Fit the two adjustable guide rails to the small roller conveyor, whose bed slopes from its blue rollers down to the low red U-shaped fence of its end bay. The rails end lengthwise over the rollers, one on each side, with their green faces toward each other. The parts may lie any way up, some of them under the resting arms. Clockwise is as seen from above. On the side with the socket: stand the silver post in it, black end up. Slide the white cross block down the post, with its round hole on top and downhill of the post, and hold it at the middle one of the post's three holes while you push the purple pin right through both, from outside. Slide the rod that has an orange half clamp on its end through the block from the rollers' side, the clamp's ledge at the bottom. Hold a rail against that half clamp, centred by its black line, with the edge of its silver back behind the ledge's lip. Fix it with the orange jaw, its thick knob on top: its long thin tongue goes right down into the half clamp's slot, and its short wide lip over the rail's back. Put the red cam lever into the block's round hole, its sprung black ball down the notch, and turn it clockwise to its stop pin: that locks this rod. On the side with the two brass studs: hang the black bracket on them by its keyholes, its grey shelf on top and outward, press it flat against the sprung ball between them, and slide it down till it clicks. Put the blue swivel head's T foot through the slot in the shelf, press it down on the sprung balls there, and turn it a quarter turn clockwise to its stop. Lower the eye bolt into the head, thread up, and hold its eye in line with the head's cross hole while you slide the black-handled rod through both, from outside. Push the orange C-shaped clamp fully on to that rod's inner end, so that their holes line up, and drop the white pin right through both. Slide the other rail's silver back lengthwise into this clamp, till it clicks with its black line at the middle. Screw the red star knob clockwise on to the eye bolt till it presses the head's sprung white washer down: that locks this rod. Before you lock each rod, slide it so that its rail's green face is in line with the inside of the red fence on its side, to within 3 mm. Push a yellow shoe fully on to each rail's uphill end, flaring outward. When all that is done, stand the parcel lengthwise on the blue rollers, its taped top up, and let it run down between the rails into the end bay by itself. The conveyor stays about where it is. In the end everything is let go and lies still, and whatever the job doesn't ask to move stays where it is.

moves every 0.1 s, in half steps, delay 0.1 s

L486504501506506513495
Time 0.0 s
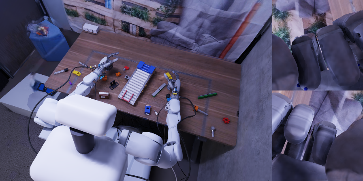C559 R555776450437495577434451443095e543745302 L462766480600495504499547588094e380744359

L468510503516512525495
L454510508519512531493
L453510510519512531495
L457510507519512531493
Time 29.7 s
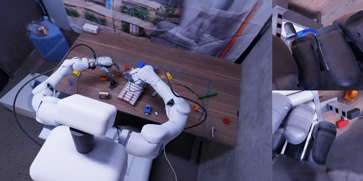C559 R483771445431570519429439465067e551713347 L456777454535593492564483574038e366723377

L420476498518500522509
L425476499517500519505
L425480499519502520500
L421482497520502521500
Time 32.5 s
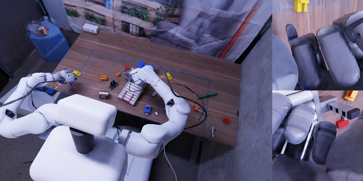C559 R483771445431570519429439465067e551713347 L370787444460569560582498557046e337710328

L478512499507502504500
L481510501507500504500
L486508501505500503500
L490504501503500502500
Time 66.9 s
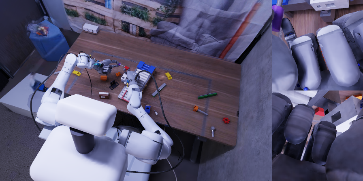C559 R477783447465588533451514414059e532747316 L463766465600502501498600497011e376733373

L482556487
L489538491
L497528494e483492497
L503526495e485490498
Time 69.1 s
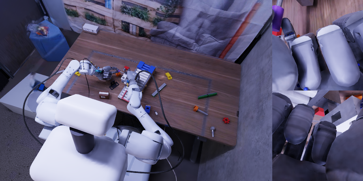C559 R477783447465588533451513414059e532747316 L462782462600507501493600496011e372732371

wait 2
L502502497
L502502497502500501491
L503502495
L504502498
L504502498
L504500498
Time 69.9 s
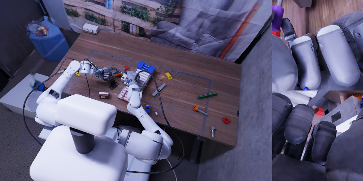C559 R477783447465588533451513414059e532747316 L462782461600507501493600496011e372733371

L504500498
L504500498
L506500497
L509500496
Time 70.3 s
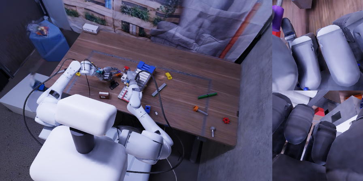C559 R477783447465588533451513414059e532747316 L463782461600507501493600497011e372733370

L506502497e495496501
Le493494501
hold
hold
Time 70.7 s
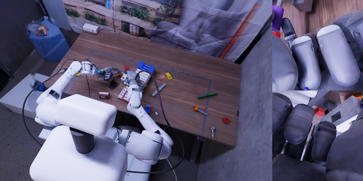C559 R477783447466588533451513414059e532747316 L464782460600507501493600496011e372733370

hold
L504500498
L510500494
L516500493
L519500490
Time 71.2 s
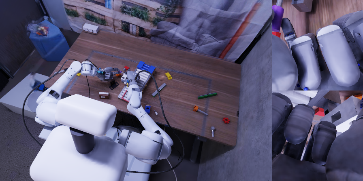C559 R477783447466588533451513414059e532747316 L465782460600508501492600497011e372733370

L514500492
L514500492
L513500494
L512500495
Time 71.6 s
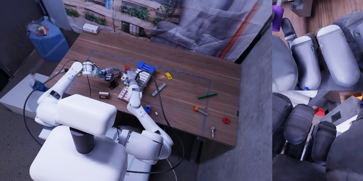C559 R477783447466588533451513414059e532747316 L467782459600508501492600497011e372734370

L513500494
L513500494
L511500493
L510500494
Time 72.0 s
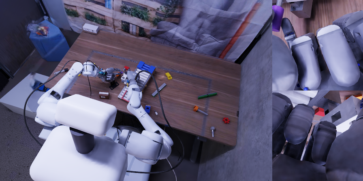C559 R477783447466588533451513414059e532747316 L468782459600508501492600497011e373734370

L510500494
L507500495
L507500495
L507500495
L507500495
L507500495
L507500495
L506500497
L506500497e497494505
L505500496
L505500496
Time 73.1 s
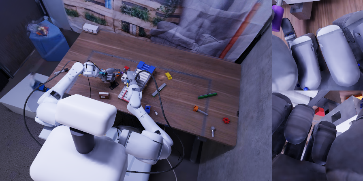C559 R477783447466588533451513414059e532747316 L468782459600508501492600497011e373734370

L505500496
L504500498
L504500498
L504500498
L504500498
L504500498
L504500498
L504500498
L504500498
L499498497499496506492
L497498498498490512492
L499498497500490509492
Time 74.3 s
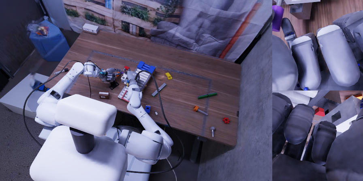C559 R477783447466588533451513414059e532747316 L468782458600509502491600496011e372734370

L502500497501494503492
L501502498498498496492e486490501
L501502498496502491492e483484509
L500504500497506494492
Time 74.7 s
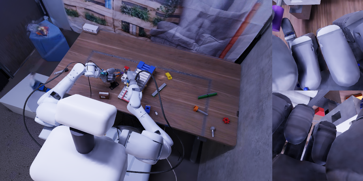C559 R477783447466588533451514414059e532747316 L469782458599511507489599494011e372734369

L498502503498508496492
L500500504500510500492
L498498503502510504492
L498496503505508507492
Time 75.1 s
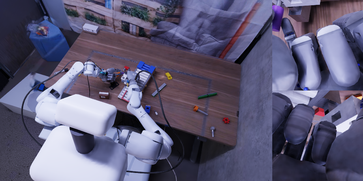C559 R477783447466588533451513414059e532747316 L469782458600508501492599494011e371732372

L498496503506504510492e494484515
L499496502506498510492e490488506
L497498501504496509492
L498498499504492505492
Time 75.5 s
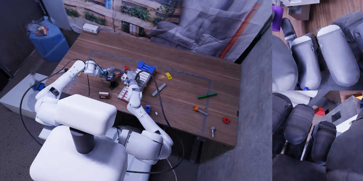C559 R477783447466588534451514414059e532747316 L469781458599514500486599497011e371730374

L498500499502490501492
L498500499498492496492
L498502499497496494492
L500500500499502495492e486484508
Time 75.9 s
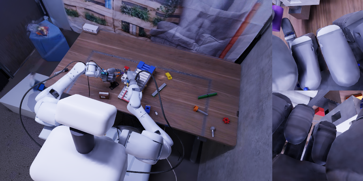C559 R477783447466588533451514414059e532747316 L469782458599514505486599496011e370731372

L502500501498506496492e488478516
hold
L499498502
hold
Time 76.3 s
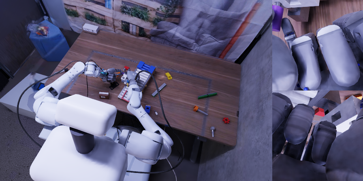C559 R477783447466588533451513414059e532747316 L469782457599512502488599495011e369729373

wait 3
L504498498504500500492
L508498493510500499492
L510500494505500499492
L509500492
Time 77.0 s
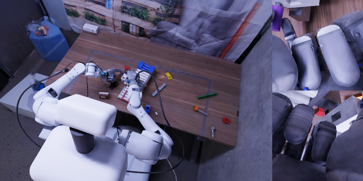C559 R477783447466588533451513414059e532747316 L470782458599513503487599498011e368729372

L509500492
L508500493
L508500493
L508500493
L508500493
L508500493
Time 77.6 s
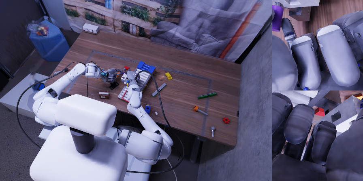C559 R477783447466588533451513414059e532747316 L470782457599513503487599499011e368729372

L507500495
L505500496
L504500498
hold
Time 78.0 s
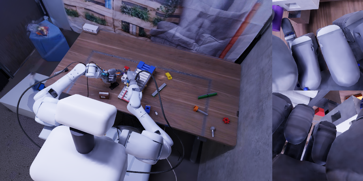C559 R477783447466588533451513414059e532747316 L471782457599512503488599499011e369730372

hold
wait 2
R500500500500500500520 L500498500500500500518
R500500500500500500520 L500498500500500500518
R500500500500500500517 L500500500500500500512
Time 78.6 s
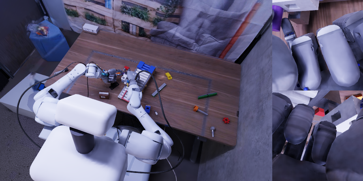C559 R477784447466588533451513414065e532747316 L471782456599512503488599498017e369730372

L495500504
L494500506
L493500508
L492502507
L492502507
L492500507
R503494499 L490500506
R503492499 L486500504
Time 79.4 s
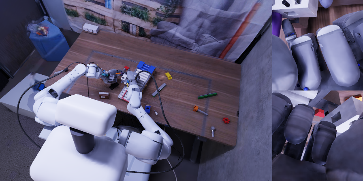C559 R477784447465588533451513414072e532747316 L472782455599511502489599498023e368730372

R504484498 L477500501
R505480499 L472498500
R504482500 L476500502
R506484501 L480500502
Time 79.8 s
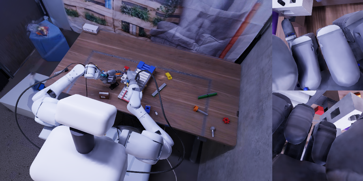C559 R477781446465588533451513414072e533747316 L470782454599511501489599498023e366729370

R507484499 L480498502e479484497
R507480499 L478498502e476482498
R507480499 L474500501
R504486500 L480500502
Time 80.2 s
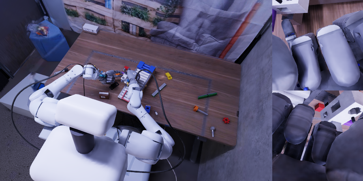C559 R477779446465588533451513414072e534746316 L468781453599511502489599498023e364727370

R503492502 L485500505
R503496502 L489500507
R503496502 L491500508
R503496502 L491500508
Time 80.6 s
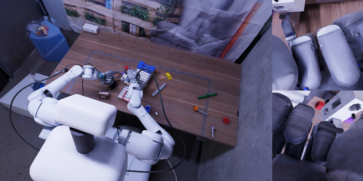C559 R478778446465588533451513414072e534746316 L467781452599511502489599498023e363727369

R502498501 L490498510
R502498501 L490498510
L491498511
L492500509
L492500509
L492500509
L491500508
L491500508
L493500508
L493500508
L493500508
L493500508
L493500508
L494498506
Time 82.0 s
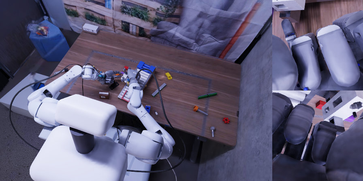C559 R478777446465588533451513414073e534746316 L466781452599511502489599498023e362727369

L495498504
L496500502
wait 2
R514482496
R527464493
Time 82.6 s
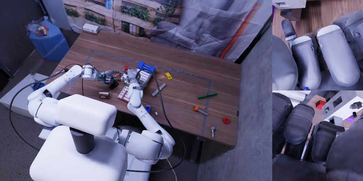C559 R478777446465588533451513414073e535746316 L466781453599512503488599498023e362727369

R552450502503504499500
R567448508504508498500
R574464519505514499491
R570480526506516497491
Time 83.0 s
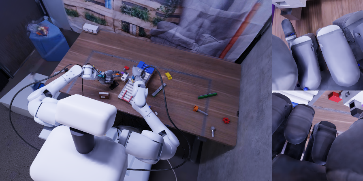C559 R489769446468588535448515416072e540744315 L466781453599512503488599498023e362727369

R568492530506518497500
R543500518504510498500
R543498518504510498492
R554496522504514498492
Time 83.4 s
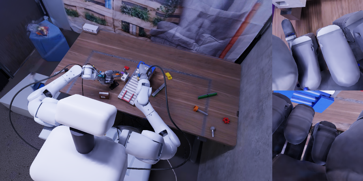C559 R500766451473587542440519422063e541743316 L466781453599512503488599498023e362727369

R569494528504518498500
R542494519504512498500
R543496513503512499495
R555498513503516499495
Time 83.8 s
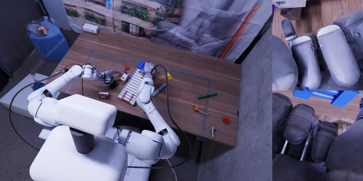C559 R511765455479586546434522429056e541743317 L466781453599512503488599498023e362727369

R573496517504520498500
R544498511503512499500
R544498507502512501500
R558498503500516500500
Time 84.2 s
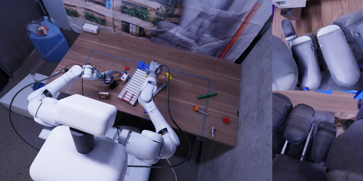C559 R522764457485585550427524436052e540743318 L466781453599512503488599498023e362727369

R574498503500520500500
R545498502500512500500
R546498501500512500500
R559498497500516500500
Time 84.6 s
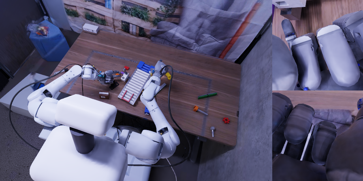C559 R533764458490585551420524444052e540743319 L466781453599512503488599498023e362727369

R576496495500522500500
R545498498502514501500
R542498494501512503500
R555502488498516503500
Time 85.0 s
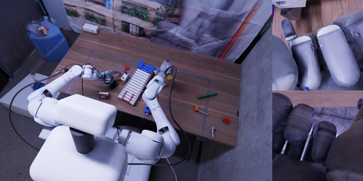C559 R544762457496585553415524454052e540742319 L466781453599512503488599498023e362727369

R573502484496522502500
R546500492497514501500
R544498488499512502500
R555502481496518502500
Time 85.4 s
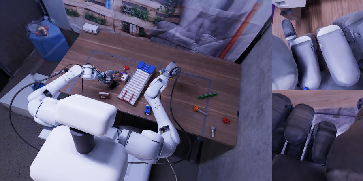C559 R555762455500586552410522463052e541742320 L466781453599512503488599498023e362727369

R572502474495522504500e492502507
R542500487498512503500e485506503
R539506481497514505500
R550512469493520505500
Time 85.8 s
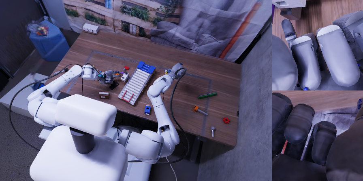C559 R566762451504587550406520474052e540742321 L466781453599512503488599498023e362727369

R564504465493524505500
R539498481496514502500e485504505
R533502478495512504500e482508503
R541516461491518511500
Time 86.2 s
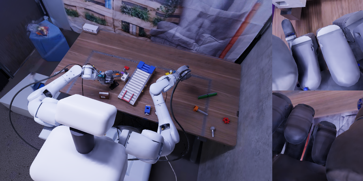C559 R576761445508588546403517485052e540741323 L466781453599512503488599498023e362727369

R549512459492520509500
R545504461493520505500
R543508453491522508500e494498510
R526508471493512505500e481508505
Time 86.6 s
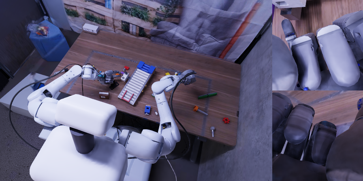C559 R585763437509591540401510499052e541739324 L466781453599512503488599498023e362727369

R524514466492514509500
R531522446489520512500
R530512460492516507500
R524516458491516508500
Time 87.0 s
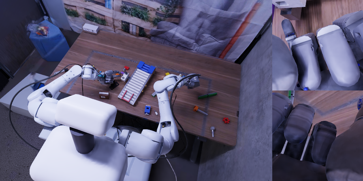C559 R591765428508594533401505510052e539740326 L466781453599512503488599498023e362727369

R522524446488520514500e470510508
R519522458491516511500e461514508
R512532451490516513500
R510536439485520514500
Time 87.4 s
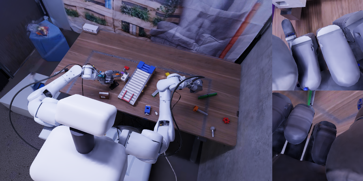C559 R595767420506596526402501520052e534741328 L466781453599512503488599498023e362727369

R503536454489514515500e415512520
R496542454491514516500
R497540441488516514500
R493544440486516517500e431492525
